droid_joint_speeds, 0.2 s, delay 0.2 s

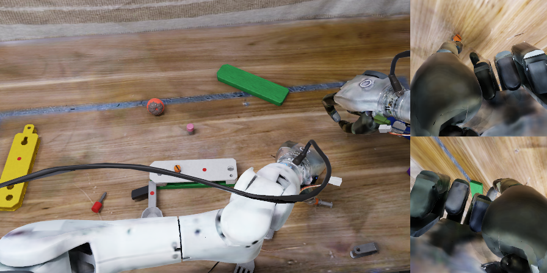R joints -56 -75 3 -112 -26 10 24, 538 -310 136, 20 7 -98, -94 -28 -21, 0, tips -3 -155 237, -5 -159 236, 5 -144 145, 30 -140 147, 46 -147 132. L joints -3 12 91 -101 35 50 -29, 437 -242 54, -1 -11 -99, 94 -35 3, 19, tips -44 149 232, -43 178 230, -22 150 141, 1 149 140, 15 160 128. Camera 29 42 881, 57 -9 -82, -15 -99 0

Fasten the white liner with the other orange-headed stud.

[0.08, 0.41, 0.11, 0.02, -0.24, 0.19, 0.30, 1.00, 0.000, 0.000, 0.000, 0.000, 0.000, 0.000, 0.000, 0.000, 0.000, 0.000, 0.000, 0.000, 0.000, 0.000, 0.000, 0.05, -0.16, -0.02, 0.12, -0.01, 0.10, 0.00, 0.78, 0.000, 0.000, 0.000, 0.000, 0.000, 0.000, 0.000, 0.000, 0.000, 0.000, 0.000, 0.000, 0.000, 0.000, 0.000]
